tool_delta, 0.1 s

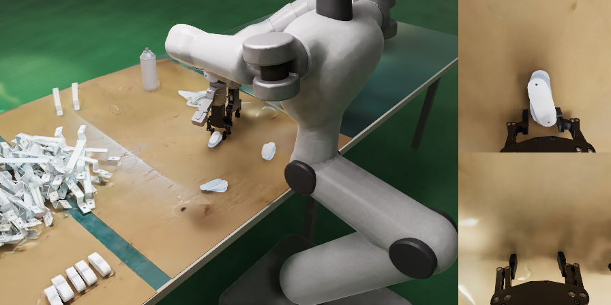R 15 858 1424, 1 100 0, -44 0 -90, 61. L -40 862 1314, 0 100 0, -90 0 44, 39. Camera 876, 0 58 81, 100 0 0

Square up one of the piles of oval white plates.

R500500500500500500501 L499500501500500500487
